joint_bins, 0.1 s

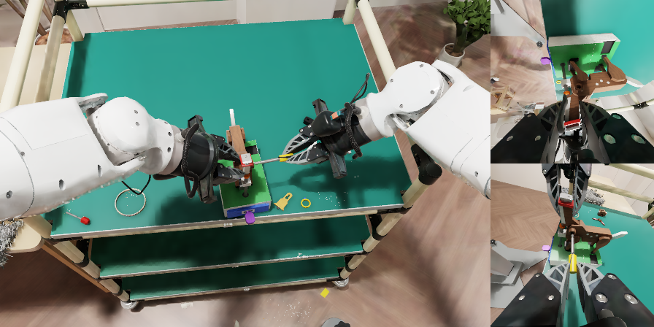R joints -7 -60 -18 -41 55 -20 66, 554 -108 123, 4 74 -68, 98 12 18, 12. L joints -20 -71 55 -76 91 6 29, 526 -18 154, 20 -68 -71, 98 12 17, 21. Camera 179 6 746, 51 -5 -86, -9 -100 1

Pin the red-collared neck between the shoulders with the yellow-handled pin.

128 128 128 127 128 129 127 0 128 128 128 128 128 128 128 0
